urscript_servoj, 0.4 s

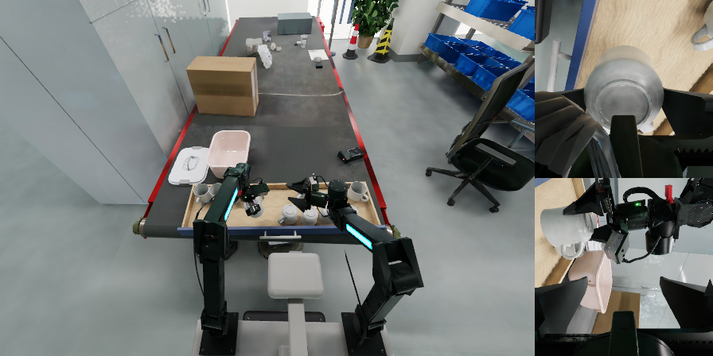R joints 11 100 60 28 -55 77, 420 -14 280, 39 91 -13, 1 13 99, 88. L joints -8 122 110 -69 11 59, 440 146 161, 12 -21 -97, 93 38 3, 74. Camera -66 53 959, 64 3 -77, 1 -100 -3
servoj([0.2001, 1.7495, 1.0527, 0.4868, -0.9595, 1.3482]) # right
rq_move(0) # right
servoj([-0.1470, 2.1328, 1.9209, -1.1987, 0.1875, 1.0228]) # left
rq_move(41) # left

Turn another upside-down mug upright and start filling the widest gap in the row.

servoj([0.2125, 1.7586, 1.0685, 0.4903, -0.9462, 1.3556]) # right
servoj([-0.1132, 1.7142, 1.2980, -0.4390, 0.4888, 0.4537]) # left
rq_move(158) # left
